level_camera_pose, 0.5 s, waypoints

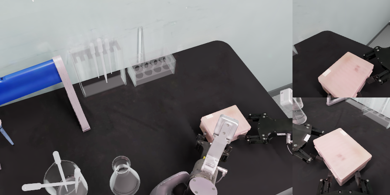R 290 720 380, -83 51 23, 26 -1 97, 50. L 196 723 343, 37 50 78, 90 0 -43, 58. Camera 796, 0 83 56, 100 0 0
R573680345417551523526499597050 L549681336537550578590500457058

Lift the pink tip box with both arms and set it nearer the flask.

R549680326416550521524500597044 L528681318538550578590499457049
